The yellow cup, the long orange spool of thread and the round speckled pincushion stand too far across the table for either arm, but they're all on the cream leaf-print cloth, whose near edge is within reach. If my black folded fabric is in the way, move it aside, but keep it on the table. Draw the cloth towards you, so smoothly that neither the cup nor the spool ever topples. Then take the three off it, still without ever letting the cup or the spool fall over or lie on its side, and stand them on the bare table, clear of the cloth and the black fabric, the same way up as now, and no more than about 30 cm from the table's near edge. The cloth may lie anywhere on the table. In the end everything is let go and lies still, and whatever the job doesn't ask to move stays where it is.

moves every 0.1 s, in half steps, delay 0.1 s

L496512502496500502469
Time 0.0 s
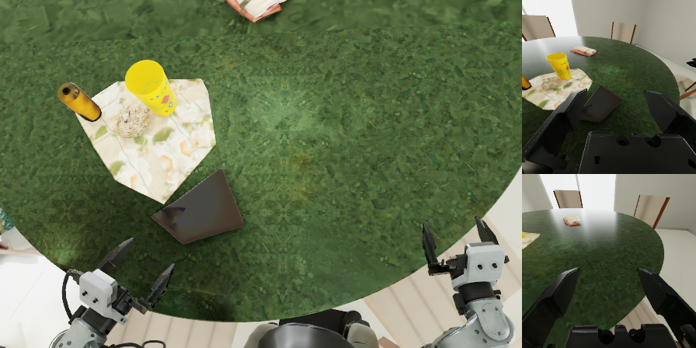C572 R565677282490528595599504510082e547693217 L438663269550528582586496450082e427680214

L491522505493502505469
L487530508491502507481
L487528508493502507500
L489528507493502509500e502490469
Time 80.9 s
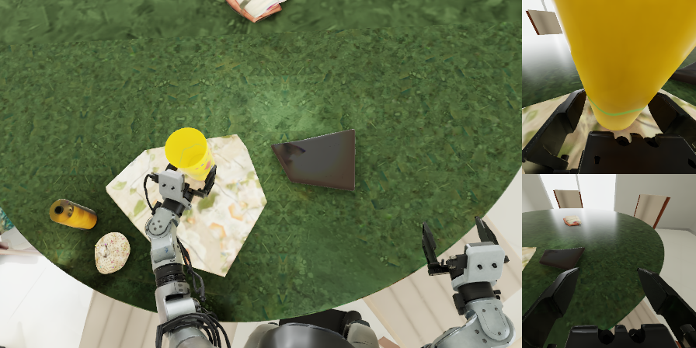C572 R564677282489528595599504510082e547693217 L442710327535520591593500464081e440688241

L500500500500500500479
L500500500500500500487
L500500500500500500487
L500500500500500500487
L500492500
L500486500
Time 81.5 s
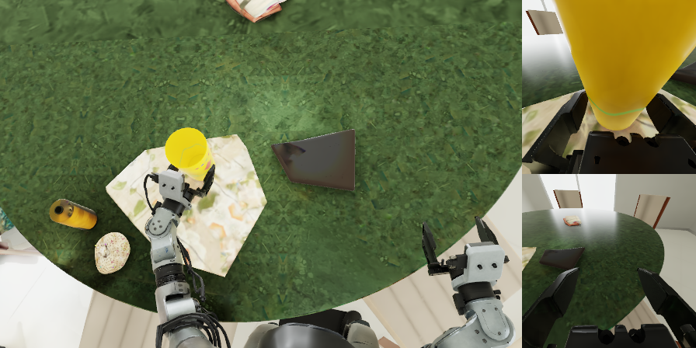C572 R564677282489528595599504510082e547693217 L442710327535520591593500464074e440688241

L500472500
L496460501
L496464501
L496478501
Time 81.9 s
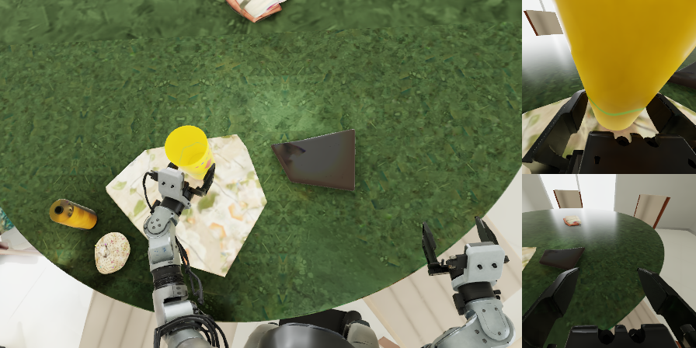C572 R564677282489528595599504510082e547693217 L443707327536521591593501463074e439687240

L494490501
L492494501
L492494501
L492494501
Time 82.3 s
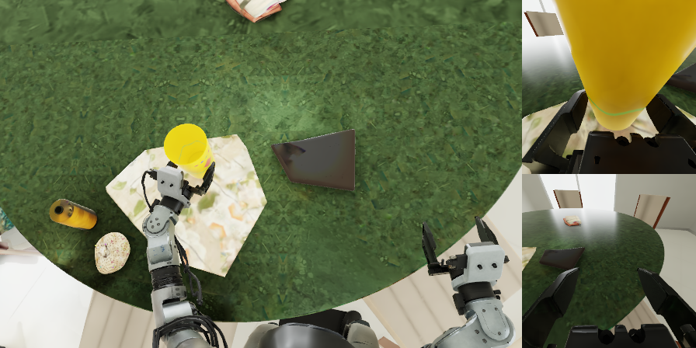C572 R564677282489528595599504510082e547693217 L443705327536521591593501463074e439687240

L494496501
hold
hold
hold
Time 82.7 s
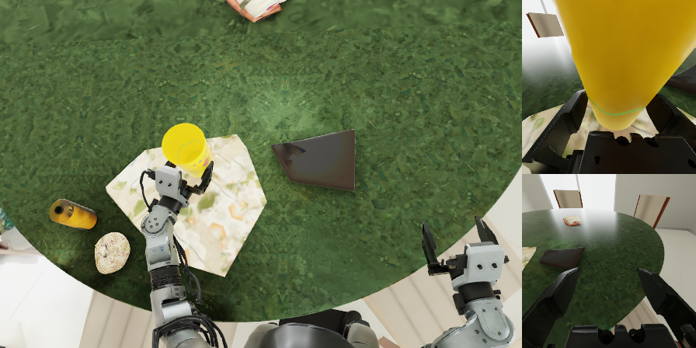C572 R564677282489528595599504510082e547693217 L442705327536520591593501464074e438687239

hold
L509500493500502500490
L520502485500504500490
L530498480500506500490
L530496482502506500490
L532496482502508500490
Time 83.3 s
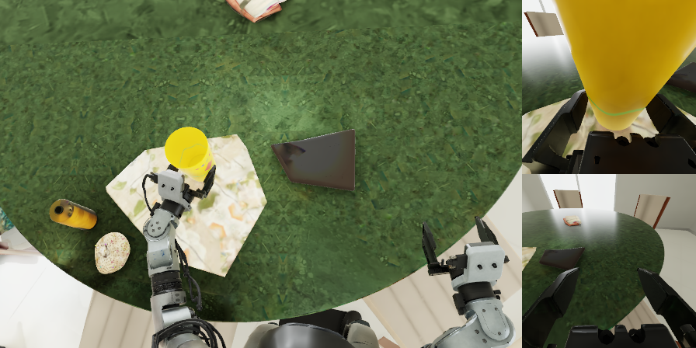C572 R564677282489528595599504510082e547693217 L444705324537521591593501462074e438688237

L534498482502508500490
L534498480500508500490
L536498479500508498490
L536498479500508498490
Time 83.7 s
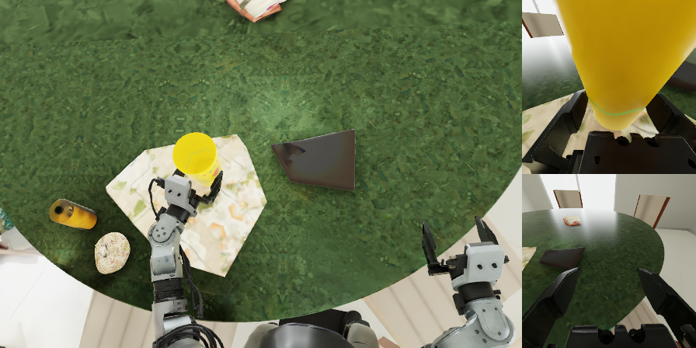C572 R564677282489528595599504510082e547693217 L448705321540521589591501459074e438689233

L536500479500508498490
L526500485
L526500485502506500490
L528500482
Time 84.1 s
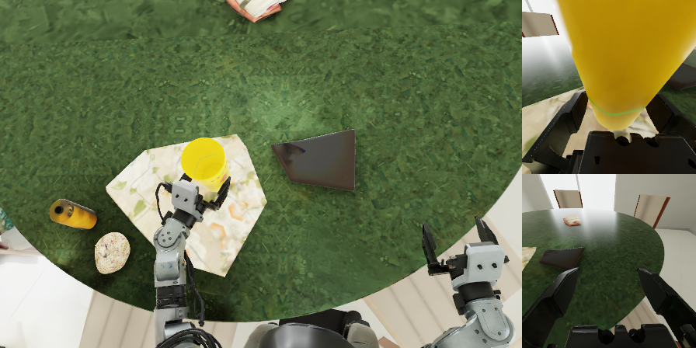C572 R564677282489528595599504510082e547693217 L453705318543520588590501456074e438690230

L533500478500506500490
L533498478500508500490
L533498478500508500490
L533500478500508498490
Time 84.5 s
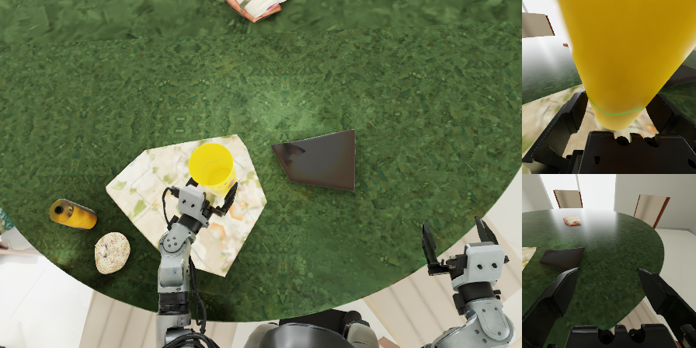C572 R564677282489528595599504510082e547693217 L458705314546521586588502453074e438691227

L535500475500508498490
L528500480500506498490
L528500480500506498490
L528502480500506498490
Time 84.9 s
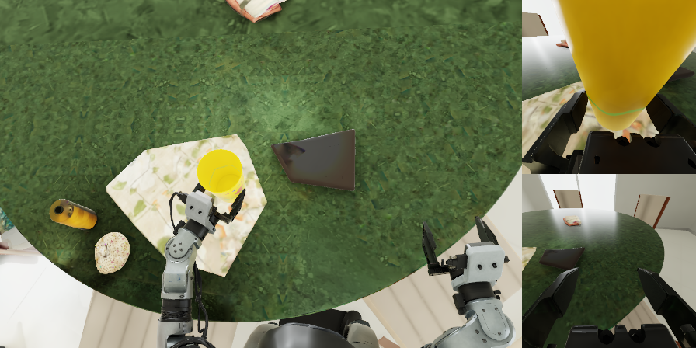C572 R564677282489528595599504510082e547693217 L462704311549521585587501450074e439691225

L531502478500506498490
L533500478500508500490
L533500476500508500490
L533502476500508500490
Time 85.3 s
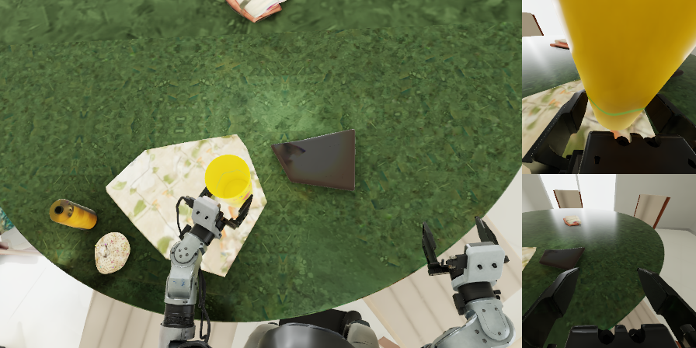C572 R564677282489528595599504510082e547693217 L466704308552520583585501447074e439692223

L533502476500506500490
L528502480
L526502481500506500490
L528504478500506500490
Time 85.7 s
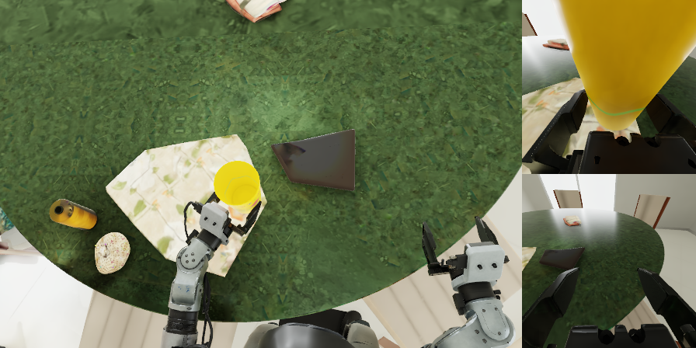C572 R564677282489528595599504510082e547693217 L471704304554520581583500444074e439692220

L531504476500508500490e514508482
L533502476500506500490
L533502476500508502490
L531502474500508502490
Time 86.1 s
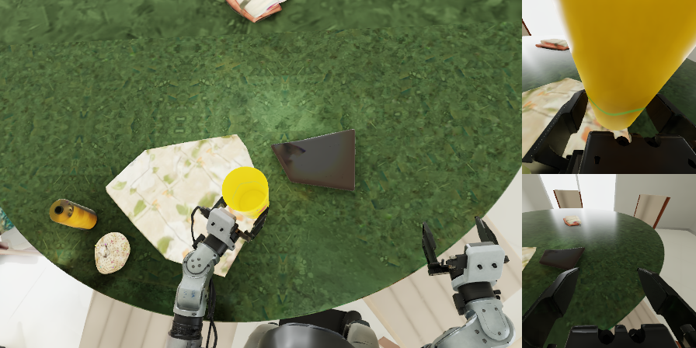C572 R564677282489528595599504510082e547693217 L476704301558520579581500441074e441693218

L533504474500508500490
L528502478
L528502480500504500490
L529500478500506500490
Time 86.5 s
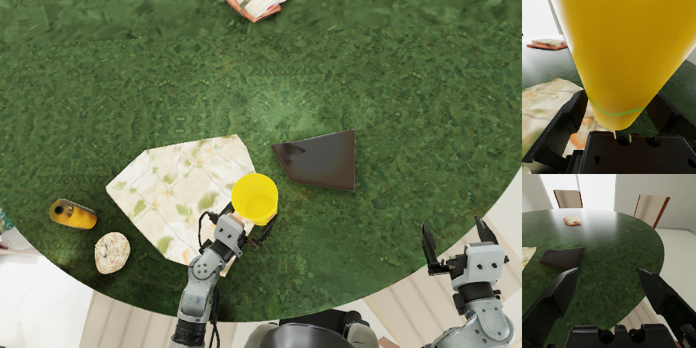C572 R564677282489528595599504510082e547693217 L479704298560520577579501439074e441693216

L533502474500508500490
L533502474500508500490
L533502474500506500490
L533500474500506498490
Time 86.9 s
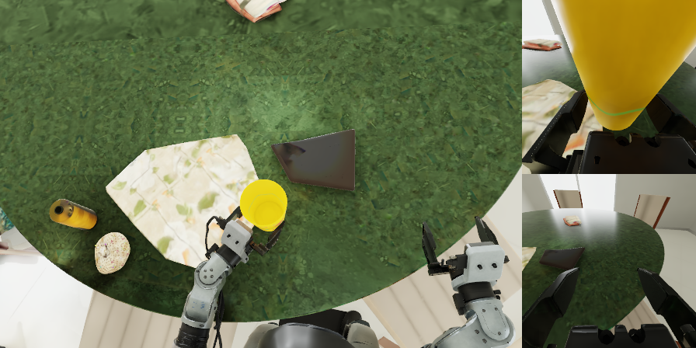C572 R564677282489528595599504510082e547693217 L484704294563520575577501436074e442693214

L533502474500506498490
L528502478
L528502478500506500490
L529500476500508500490
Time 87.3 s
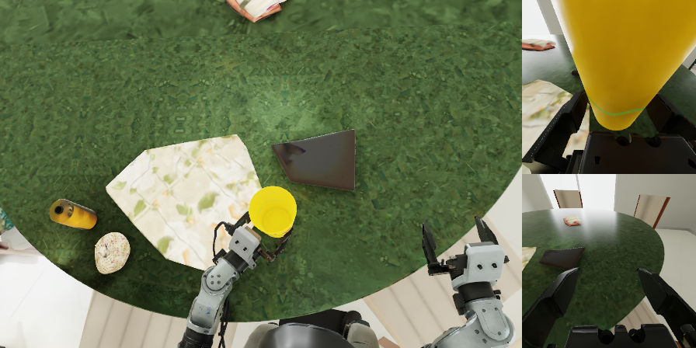C572 R564677282489528595599504510082e547693217 L488705291565520573575501434074e443693212

L533500476500508500490
L531500476500506500490
L529502476500506498490
L525502477
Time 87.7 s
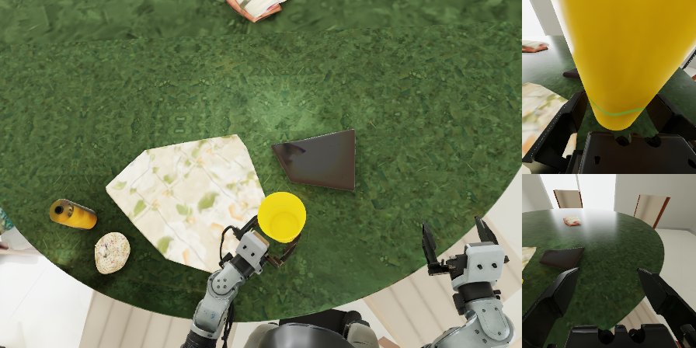C572 R564677282489528595599504510082e547693217 L492705288567520571572501431074e443693211

L524500481
L524498483502504498490
L522498483
L516498486
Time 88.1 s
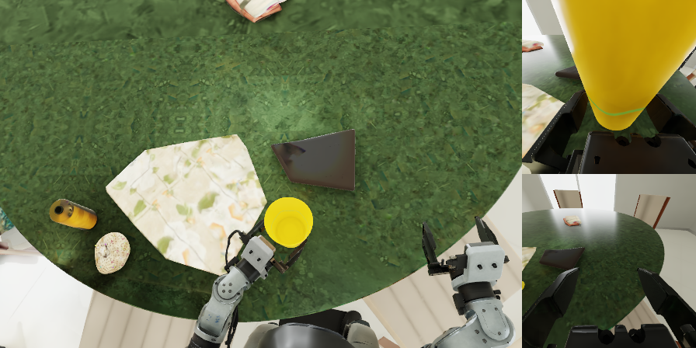C572 R564677282489528595599504510082e547693217 L495705285569520570571501430074e444693210

L513502488500504498490
L513504490
L513508490
L513510490
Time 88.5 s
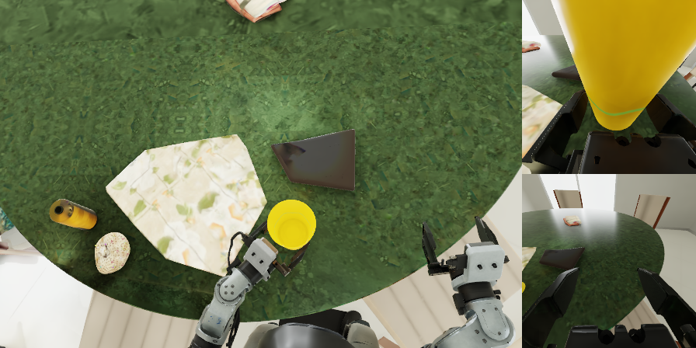C572 R564677282489528595599504510082e547693217 L496706284570520569570501429074e444693210

L511510491
L511510491
L511510491
L511508489
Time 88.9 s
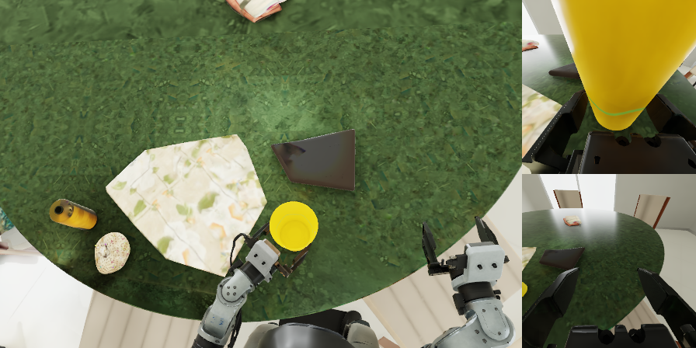C572 R564677282489528595599504510082e547693217 L497707284570520569570501429074e445693209

L509510491
L507508493
L507510493
L507508493
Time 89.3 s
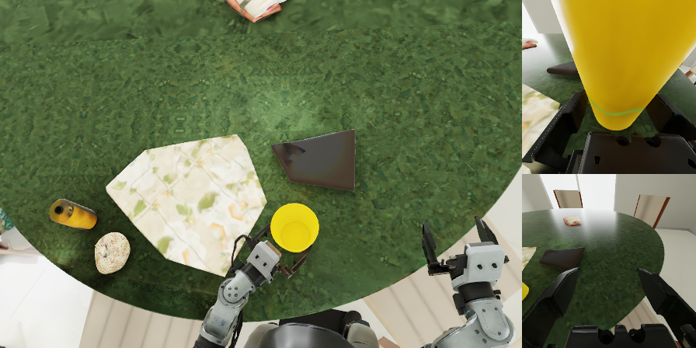C572 R564677282489528595599504510082e547693217 L497709283570520569570501429074e445694209

L509510493
L509510493
L509508493
L507502493
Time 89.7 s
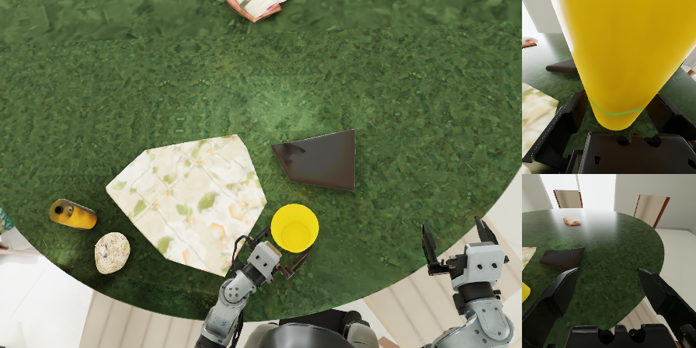C572 R564677282489528595599504510082e547693217 L497710283569520569570501429074e446694209

L509500493
L507500493
L507500493
L505500495
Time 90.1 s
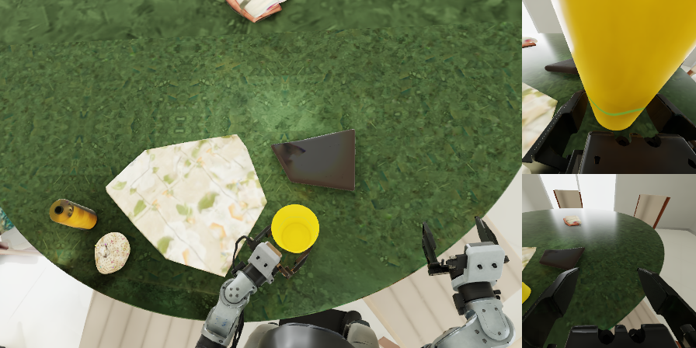C572 R564677282489528595599504510082e547693217 L498710283570520569570501429074e446694209

L504500498
hold
hold
hold
L500500500500502500514
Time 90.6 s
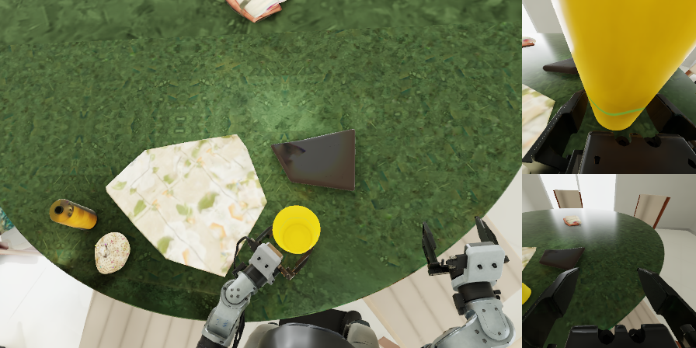C572 R564677282489528595599504510082e547693217 L498710283570520568570501428074e446694208

L500498500500502500509
L500498500500500500507
hold
L489498493
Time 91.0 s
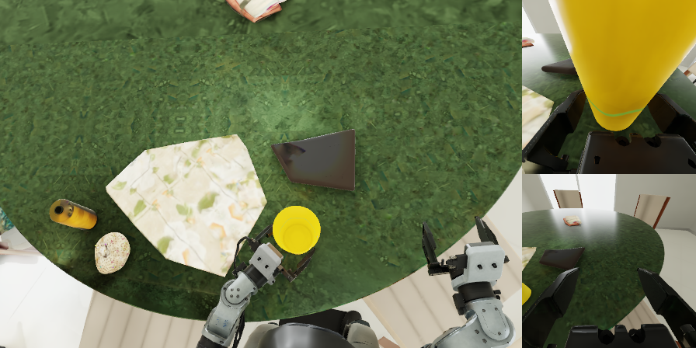C572 R564677282489528595599504510082e547693217 L499710282571519568569501428081e446694208

L482498484
L475496477
L477492479
L477490479
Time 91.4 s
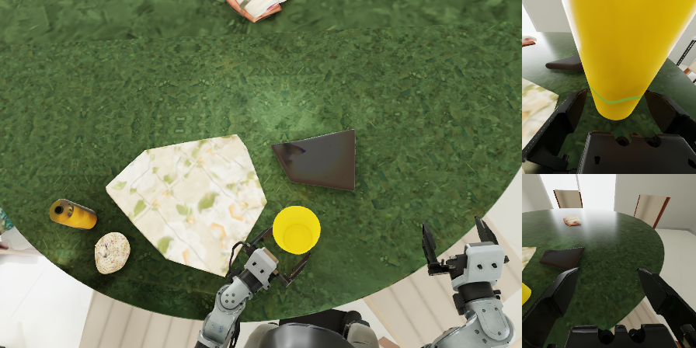C572 R564677282489528595599504510082e547693217 L495710279570521568570501428081e444692205

L477490479
L477492479
L475492479
L475492477
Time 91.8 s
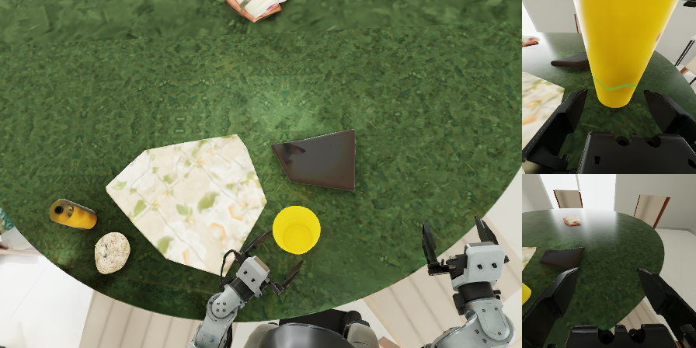C572 R564677282489528595599504510082e547693217 L491710276570521568569501428081e442689201

L484492486
L481490490
L475490491500496500500
L468492488498494500500
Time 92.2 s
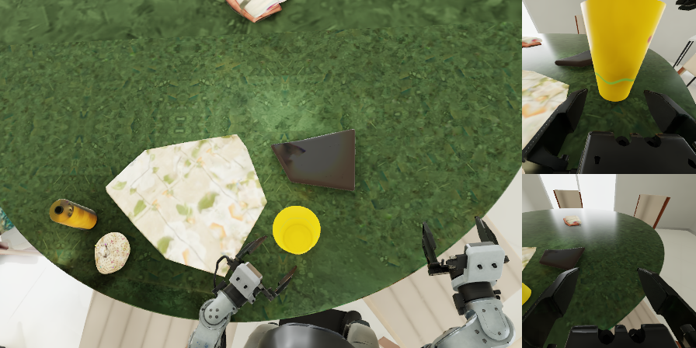C572 R564677282489528595599504510082e547693217 L487709273570520568570501428081e441686198

L468488490498492500500
L466488490498492500500
L468488490498494500500
L467488498498490500500
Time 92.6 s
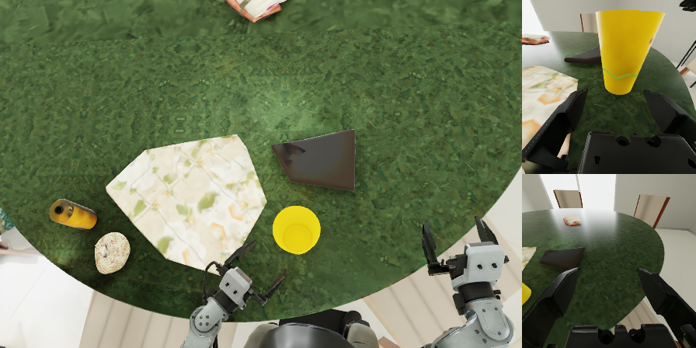C572 R564677282489528595599504510082e547693217 L483708271567522571573500431081e440683195

L469486506498488500500
L467486510496486502500
L465488512492484503500
L465488510492484503500
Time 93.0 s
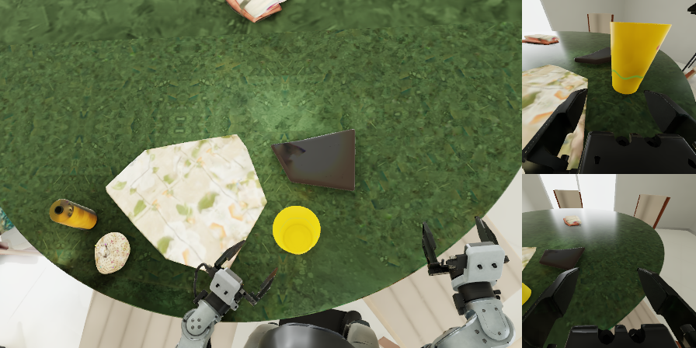C572 R564677282489528595599504510082e547693217 L478705272562523575577500436081e439681193

L465490510492484501500
L473494507494488501500
L473494507494488503500
L471492508494488503500
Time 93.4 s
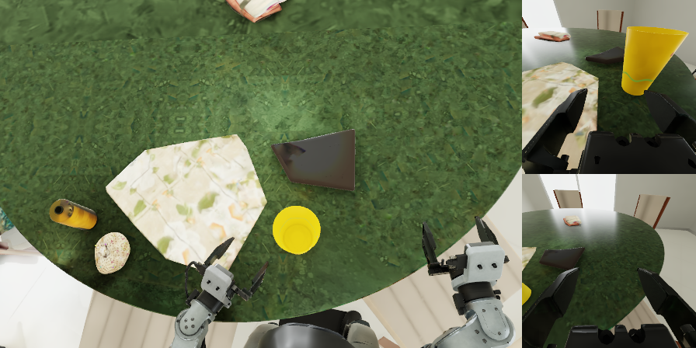C572 R564677282489528595599504510082e547693217 L473703274556526579582499442081e438679192

L467490510494486503500
L465490510494484503500
L463490511494484503500
L463490509492484503500
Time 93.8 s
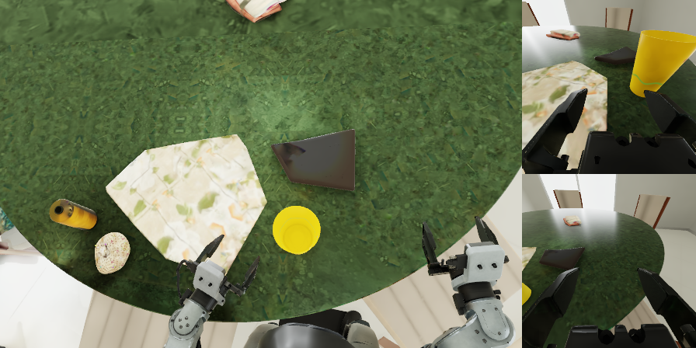C572 R564677282489528595599504510082e547693217 L467701276548529583587499450081e437678192

L472494505494488503500
L472494505494488503500
L471492508494486503500
L465490510492484503500
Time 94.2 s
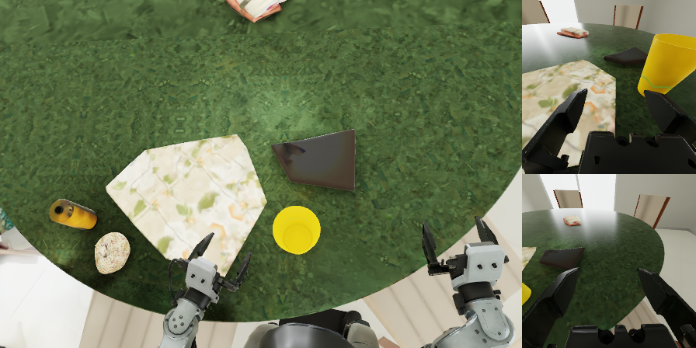C572 R564677282489528595599504510082e547693217 L463699277543531585590499455081e436677192

L465490510492484503500
L463490511492484503500e479480507
L463490511494484503500e477478507
L472492505496490502500
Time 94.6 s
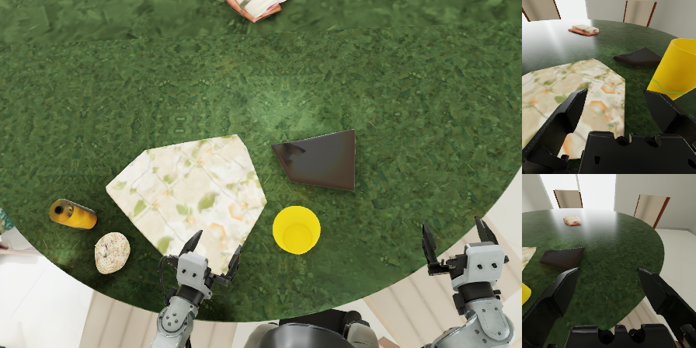C572 R564677282489528595599504510082e547693217 L458697279535534587593499463081e433676194

L471492508496488501500
L469492508494486503500
L465490508494484503500
L467490510494486503500
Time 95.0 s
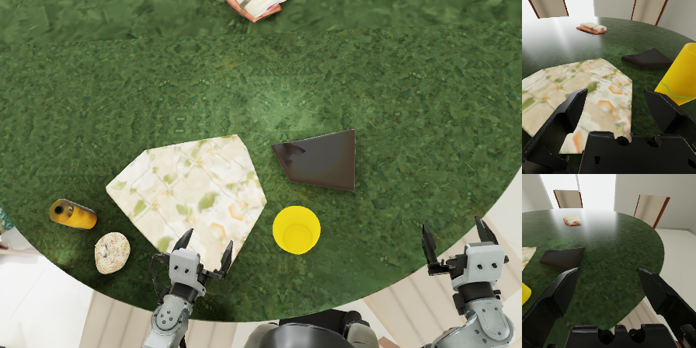C572 R564677282489528595599504510082e547693217 L454696281528537589595499470081e431674195

L469490510496488502500
L471492508496488502500
L471492508496488502500e483478506
L475492507497490504500e481476508
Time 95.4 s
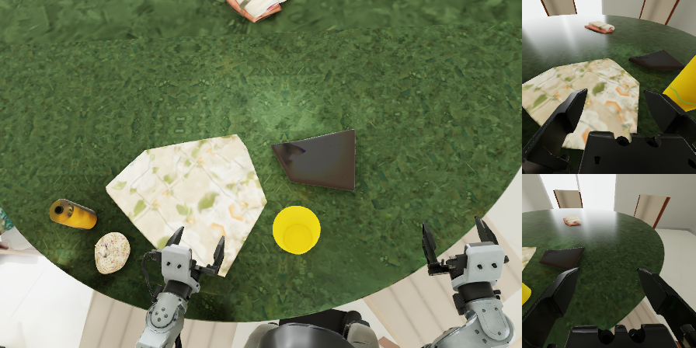C572 R564677282489528595599504510082e547693217 L450694282522539589597499476081e429673196

L480494504498492502500
L476494505498490500500
L476494505498490502500
L476496505496490502500
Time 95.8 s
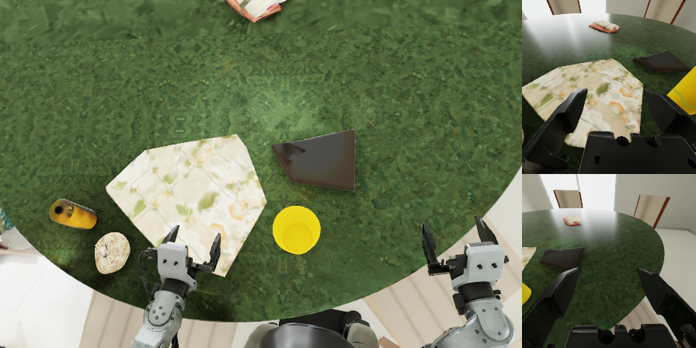C572 R564677282489528595599504510082e547693217 L448692283519540590598500480081e427670197

L478498505496492502500
L480498504496492502500
L478496505498492502500
L480496504498494502500e490482503
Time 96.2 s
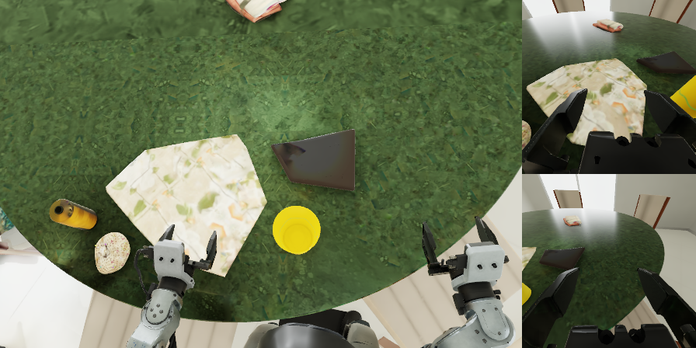C572 R564677282489528595599504510082e547693217 L446692284515541590599500483081e426669198

L480496504499494504500e488480503
L480494504500494502500
L478494505500492502500
L478494505500492502500
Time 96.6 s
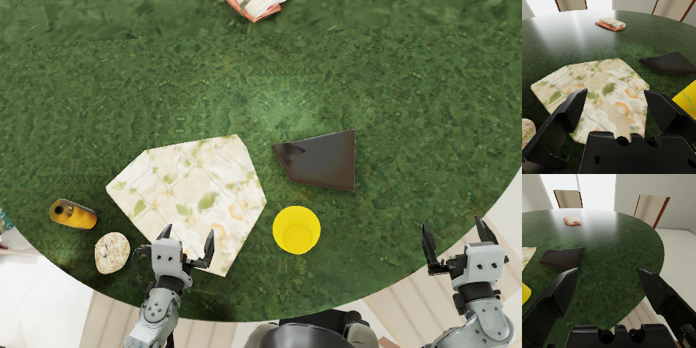C572 R564677282489528595599504510082e547693217 L445692284514542590599500484081e425667199

L478496505498492502500
L478496505498492502500
L480496504496492502500
L480496504499492504500
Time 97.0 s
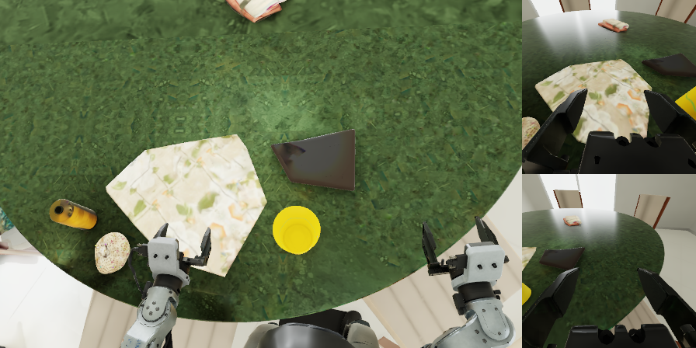C572 R564677282489528595599504510082e547693217 L443691285511543590599500487081e424667199

L484498504498494502500
L486498502e496488501
L488498502e496488501
L488496502
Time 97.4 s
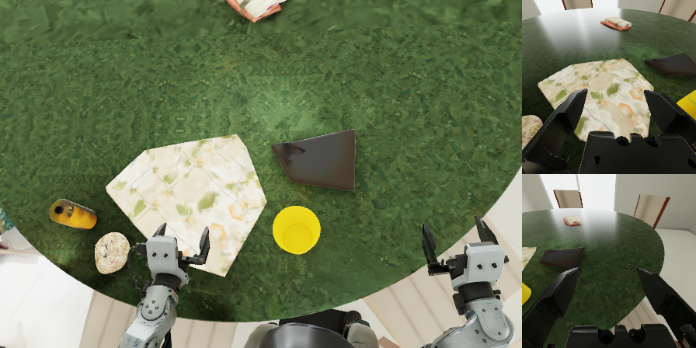C572 R564677282489528595599504510082e547693217 L442691285510544589599501489081e424666200

L488496503
L490498501
L494500501
hold
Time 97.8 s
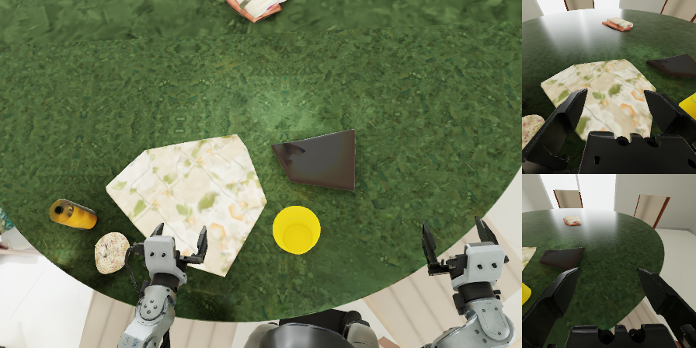C572 R564677282489528595599504510082e547693217 L441691285509543590599501490081e424665200

hold
hold
hold
hold
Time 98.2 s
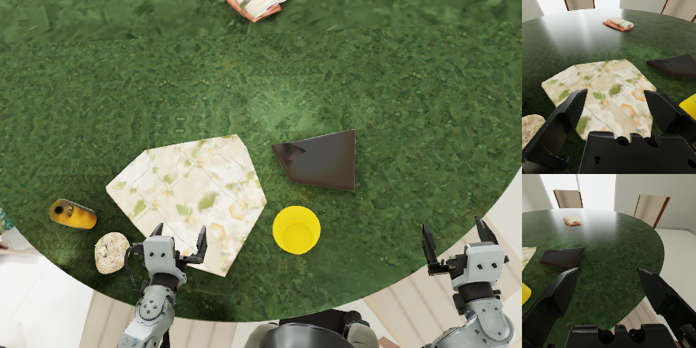C572 R564677282489528595599504510082e547693217 L441691285508543590600501490081e424665200

hold
hold
hold
hold
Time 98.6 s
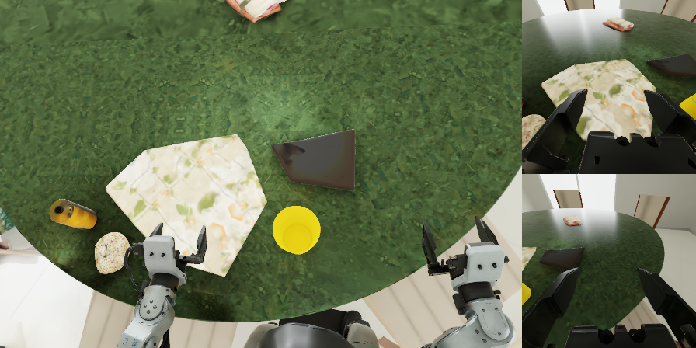C572 R564677282489528595599504510082e547693217 L441691285508543590600501490081e424665200

hold
hold
hold
hold
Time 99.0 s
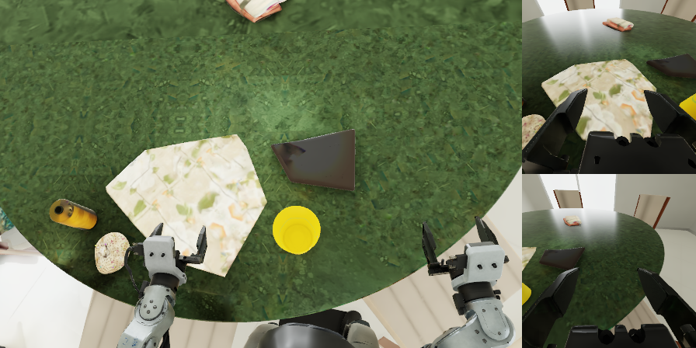C572 R564677282489528595599504510082e547693217 L441691285508543590600501490081e424665200

done
